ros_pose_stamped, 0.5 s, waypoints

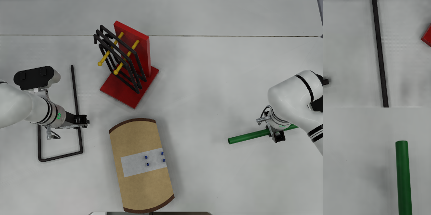R 379 -321 63, 5 -21 -98, -97 -23 0, 18. L 397 226 61, 14 -16 -98, 9 -98 17, 18. Camera 156 -1 864, 34 -1 -94, 0 -100 1
right_pose: {position: {x: 0.3786, y: -0.3205, z: 0.0631}, orientation: {x: 0.780, y: -0.617, z: 0.084, w: 0.067}}
right_gripper: {position: 0.0178}
left_pose: {position: {x: 0.3973, y: 0.2264, z: 0.0606}, orientation: {x: 0.993, y: 0.052, z: 0.065, w: 0.083}}
left_gripper: {position: 0.0183}

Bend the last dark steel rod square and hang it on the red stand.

right_pose: {position: {x: 0.3786, y: -0.3205, z: 0.0631}, orientation: {x: 0.780, y: -0.616, z: 0.084, w: 0.067}}
right_gripper: {position: 0.0000}
left_pose: {position: {x: 0.3832, y: 0.2335, z: 0.0543}, orientation: {x: 0.996, y: 0.078, z: 0.023, w: 0.026}}
left_gripper: {position: 0.0190}
